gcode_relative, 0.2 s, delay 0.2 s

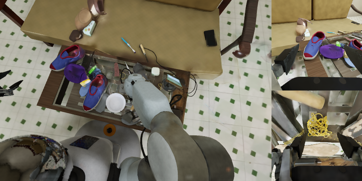R 353 -213 139, 2 -22 -97, 100 5 1, 65. L 294 456 330, 89 -36 -29, -36 -93 4, 92. Camera 201 -183 945, 24 5 -97, 23 -97 0

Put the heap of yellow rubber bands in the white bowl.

T1 G91 G1 X0.2 Y0.5 Z-7.0 A0.1 B-0.1 C0.1 S66.8
